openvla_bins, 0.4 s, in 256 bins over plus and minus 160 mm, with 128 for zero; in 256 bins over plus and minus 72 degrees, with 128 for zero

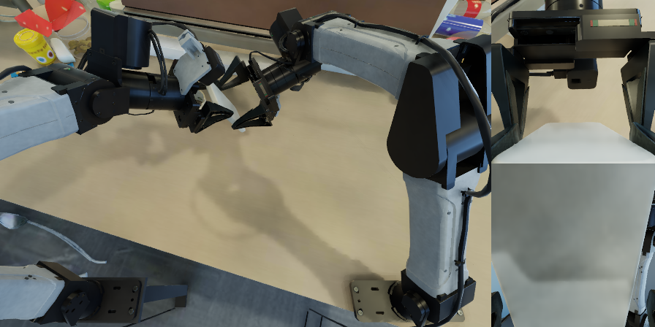R -34 -122 506, -88 44 16, 38 87 -32, 97. L -51 -129 473, 76 -10 64, 38 87 -31, 74. Camera 562, -2 -44 -90

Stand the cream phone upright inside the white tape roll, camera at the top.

159 113 117 132 128 129 255 127 126 129 127 127 127 87
